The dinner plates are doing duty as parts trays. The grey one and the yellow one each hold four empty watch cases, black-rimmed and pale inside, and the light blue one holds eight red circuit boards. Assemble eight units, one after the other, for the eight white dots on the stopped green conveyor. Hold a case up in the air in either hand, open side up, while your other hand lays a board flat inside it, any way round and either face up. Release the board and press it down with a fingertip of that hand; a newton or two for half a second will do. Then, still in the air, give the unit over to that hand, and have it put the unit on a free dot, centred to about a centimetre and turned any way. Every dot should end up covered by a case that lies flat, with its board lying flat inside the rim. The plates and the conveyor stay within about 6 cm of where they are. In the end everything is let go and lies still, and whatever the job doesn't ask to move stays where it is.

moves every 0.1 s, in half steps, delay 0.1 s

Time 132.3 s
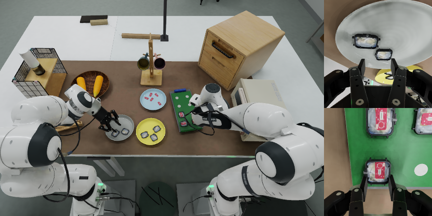C558 R564753381500600500484500599037e596621286 L439749368558577472544500590049e402622293

L502496500
L502496500
L502496502
L502496502
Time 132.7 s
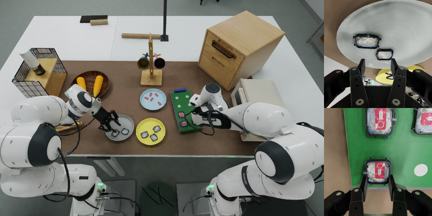C558 R564753381500600500484500599037e595621287 L439749367558577472544500590049e402622293

hold
hold
hold
hold
R498498500498502500514
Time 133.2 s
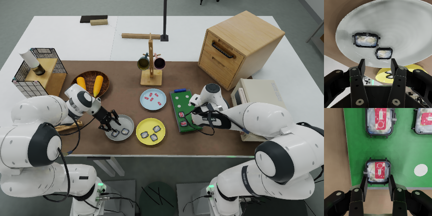C558 R564753381500600500484500599037e595621287 L439748368558576471544500590049e402622293

R498498500498502500510
R498498500498502500510
hold
R498486498
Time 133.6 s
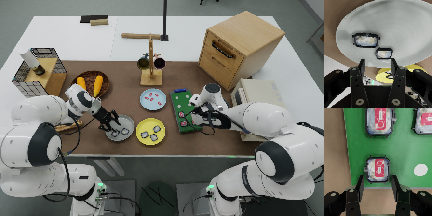C558 R564753381500600500484500599047e595621287 L439749368558576471544500590049e402622294

R500474498
R488456508498504498500
R474442515498508498500
R453444531500514500500 L510504500
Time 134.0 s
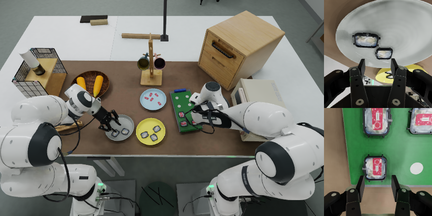C558 R564750382500600500485500599047e595621286 L439749368558576471544500590049e402622294

R433454540500518500500 L518508501
R423468546498522500500 L528510503
R416484551496522498500 L534514503
R414496557494524498500 L540516505
